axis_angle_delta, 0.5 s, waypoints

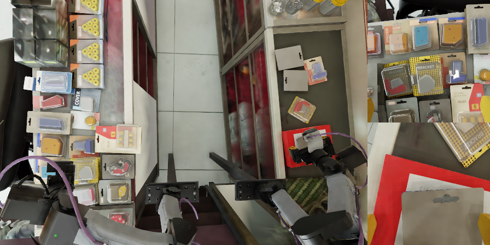R 184 -363 81, 40 -6 -91, 35 -91 22, 93. L 107 504 315, 4 48 -88, 100 -9 -1, 93. Camera 273 188 974, 1 -6 -100, -1 -100 6

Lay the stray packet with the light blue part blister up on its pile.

right position: 1.2 -1.6 -0.9; rotation: 0.78 0.62 0.00 2.6
left rotation: 0.85 -0.52 0.02 0.1
